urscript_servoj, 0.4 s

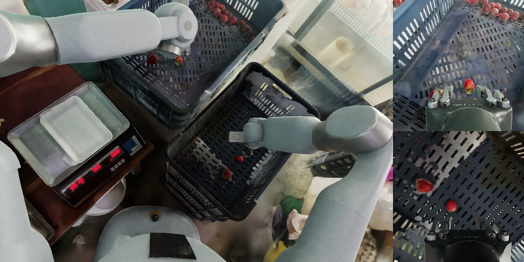R joints -149 -66 48 88 56 -26 -15, 443 -340 -24, 10 -21 -97, 99 5 9, 49. L joints 138 71 -89 -79 -161 26 -50, 656 26 291, 47 -6 -88, -10 -99 2, 49. Camera 140 45 989, 33 -15 -93, 8 -98 19
servoj([-2.5944, -1.1485, 0.8313, 1.5278, 0.9730, -0.4594, -0.2626]) # right
rq_move(132) # right
servoj([2.4003, 1.2325, -1.5558, -1.3729, -2.8120, 0.4467, -0.8675]) # left
rq_move(132) # left

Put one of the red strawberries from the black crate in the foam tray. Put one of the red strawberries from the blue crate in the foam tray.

servoj([-2.6846, -1.1404, 0.8025, 1.4353, 0.9140, -0.3235, -0.2875]) # right
rq_move(128) # right
servoj([2.4994, 1.2525, -1.6666, -1.3217, -2.7986, 0.4447, -0.9749]) # left
rq_move(131) # left
